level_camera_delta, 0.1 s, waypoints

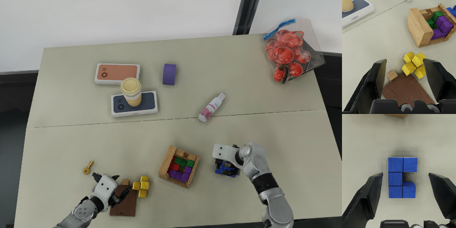R 172 1004 285, -35 93 9, 23 0 97, 61. L -167 938 207, 54 53 65, 77 -2 -63, 50. Camera 1058, -2 90 43, 100 2 0

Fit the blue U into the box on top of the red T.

R495515500499499499501 L499500500500500500500
